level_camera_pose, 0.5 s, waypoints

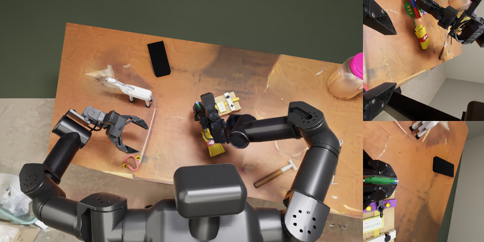R 88 1235 493, -25 70 67, 94 0 35, 14. L -137 1186 317, 81 50 -29, -34 0 -94, 99. Camera 1315, 1 95 32, 100 -1 0
R522809373475570567594500535014 L466797329581550471466500406099

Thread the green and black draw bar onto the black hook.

R522810373475570566594500535000 L466797329581550470466500406100
